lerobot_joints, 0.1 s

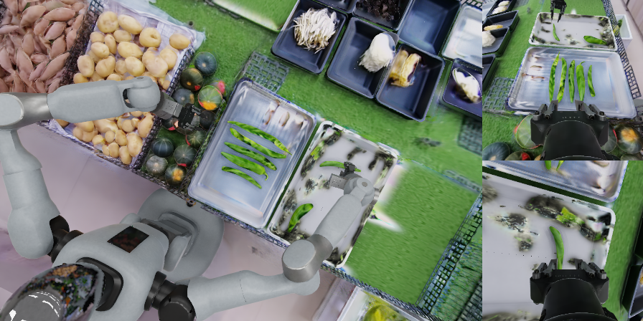R joints -147 -45 54 44 32 25 -33, 629 -589 74, 37 1 -93, 91 18 36, 38. L joints -39 -51 86 -92 -66 29 39, 516 -4 227, 10 -56 -83, -99 -5 -9, 39. Camera 392 -215 1354, 6 2 -100, 44 -90 0
{"right_j1.pos": -146.6, "right_j2.pos": -45.2, "right_j3.pos": 54.1, "right_j4.pos": 43.8, "right_j5.pos": 31.9, "right_j6.pos": 25.3, "right_j7.pos": -32.6, "right_grip.pos": 37, "left_j1.pos": -39.4, "left_j2.pos": -51.0, "left_j3.pos": 86.4, "left_j4.pos": -91.9, "left_j5.pos": -65.6, "left_j6.pos": 29.1, "left_j7.pos": 39.0, "left_grip.pos": 38}

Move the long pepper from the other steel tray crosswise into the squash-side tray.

{"right_j1.pos": -148.0, "right_j2.pos": -45.8, "right_j3.pos": 54.2, "right_j4.pos": 43.1, "right_j5.pos": 31.9, "right_j6.pos": 24.8, "right_j7.pos": -31.7, "right_grip.pos": 50, "left_j1.pos": -39.4, "left_j2.pos": -51.0, "left_j3.pos": 86.4, "left_j4.pos": -91.9, "left_j5.pos": -65.6, "left_j6.pos": 29.1, "left_j7.pos": 39.0, "left_grip.pos": 38}
